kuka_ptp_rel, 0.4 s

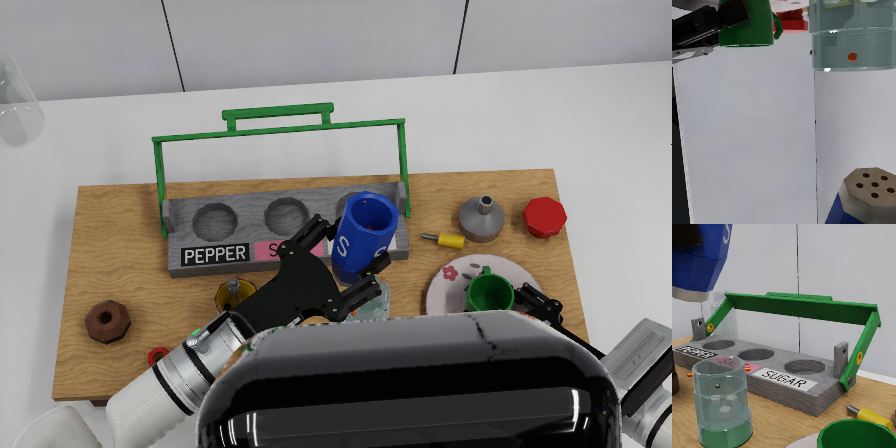R joints -15 111 -105 -62 -45 -47 48, 337 -163 128, 74 59 -31, 62 -78 0, 50. L joints -14 -111 137 51 -5 62 -199, 344 -13 279, 52 -83 19, 85 53 -1, 48. Camera -26 35 971, 50 -4 -87, -7 -100 0

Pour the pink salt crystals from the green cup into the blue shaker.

R: PTP_REL {A1 -1.68, A2 -0.90, A3 0.21, A4 -0.68, A5 0.17, A6 -1.49, A7 -0.18}
R: GRIP(60.8)
L: GRIP(3.6)
